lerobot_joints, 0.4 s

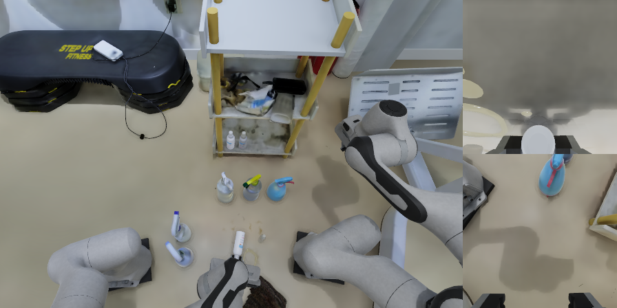R joints -50 -51 -40 -155 -32 108 -56, 311 -478 334, 0 -1 -100, 94 34 0, 46. L joints 96 -48 -128 -144 29 162 91, -5 -56 24, 71 -16 -69, 22 98 0, 21. Camera -85 -22 1148, 45 -3 -89, -4 -100 1
{"right_j1.pos": -49.6, "right_j2.pos": -51.4, "right_j3.pos": -40.2, "right_j4.pos": -154.8, "right_j5.pos": -32.3, "right_j6.pos": 107.9, "right_j7.pos": -56.1, "right_grip.pos": 58, "left_j1.pos": 96.2, "left_j2.pos": -48.3, "left_j3.pos": -127.9, "left_j4.pos": -144.0, "left_j5.pos": 29.2, "left_j6.pos": 162.1, "left_j7.pos": 90.9, "left_grip.pos": 27}

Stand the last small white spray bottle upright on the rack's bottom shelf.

{"right_j1.pos": -49.6, "right_j2.pos": -51.4, "right_j3.pos": -40.2, "right_j4.pos": -154.8, "right_j5.pos": -32.3, "right_j6.pos": 107.9, "right_j7.pos": -56.1, "right_grip.pos": 58, "left_j1.pos": 86.6, "left_j2.pos": -39.2, "left_j3.pos": -116.3, "left_j4.pos": -148.5, "left_j5.pos": 29.0, "left_j6.pos": 156.5, "left_j7.pos": 86.7, "left_grip.pos": 0}
